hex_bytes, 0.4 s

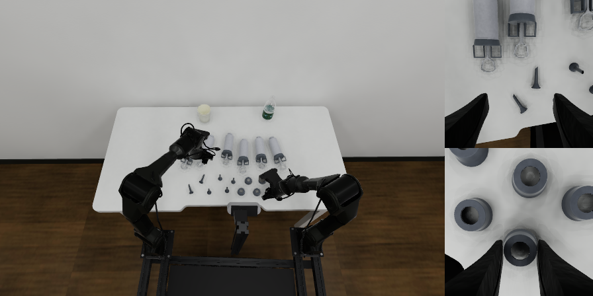R 224 1058 372, -14 97 20, 86 3 50, 31. L -106 914 473, -3 99 13, 96 6 -27, 65. Camera 1079, 0 87 50, 100 0 0

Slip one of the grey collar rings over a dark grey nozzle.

8AE7A46A680E7E37AECAEA038F790581D8097D1560
